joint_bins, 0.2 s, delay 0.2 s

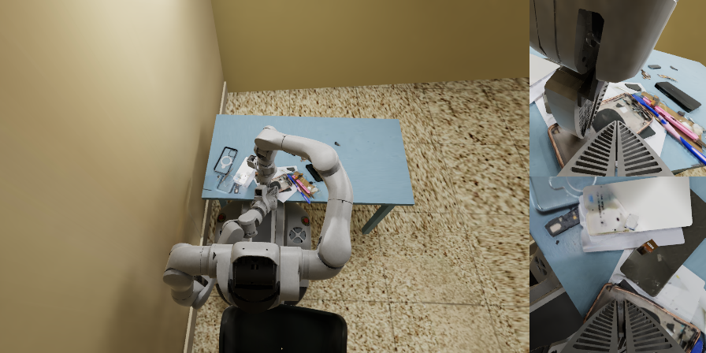R joints 16 -11 -113 -77 111 -72 -6, 472 -14 20, -1 -1 -100, 86 -51 0, 8. L joints 103 9 31 -136 -38 48 38, 460 -62 22, 77 -34 -55, -19 -93 31, 0. Camera -196 -41 1354, 48 3 -88, 4 -100 -1

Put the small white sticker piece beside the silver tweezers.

131 128 129 128 129 126 129 14 128 128 128 128 128 129 128 0
